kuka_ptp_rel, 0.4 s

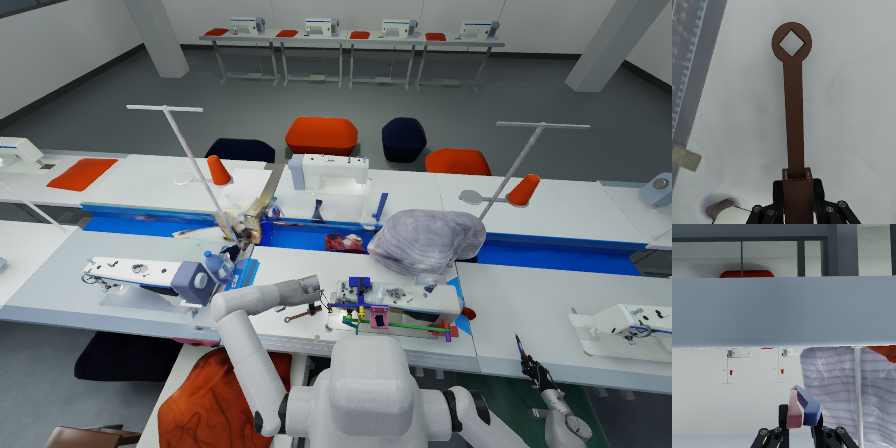R joints -60 49 35 -62 -114 21 -45, 187 -700 60, 91 -9 -41, 9 100 0, 17. L joints -106 35 132 -96 109 -55 25, 396 191 59, -2 4 -100, 95 32 0, 23. Camera -42 72 1210, 64 0 -77, -1 -100 -1

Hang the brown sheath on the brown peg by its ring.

R: GRIP(7.0)
L: PTP_REL {A1 -0.62, A2 0.27, A3 0.09, A4 -0.38, A5 0.12, A6 -0.16, A7 0.40}
L: GRIP(11.3)
